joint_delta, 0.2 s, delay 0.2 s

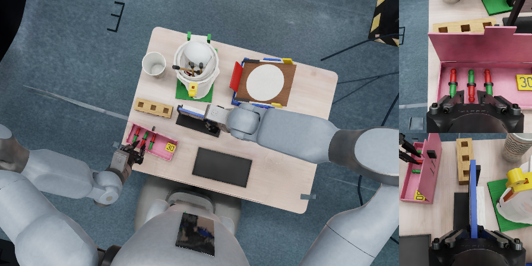R joints 37 73 -108 101 82 -20 -3, 374 42 121, 3 37 -93, 100 -5 1, 8. L joints -3 -27 117 -120 -84 -27 -50, 223 263 26, 50 -6 -87, -13 -99 0, 24. Camera 273 36 1138, 4 1 -100, 26 -97 0

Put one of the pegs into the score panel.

R496500500498499503501492 L516491482515493502505476
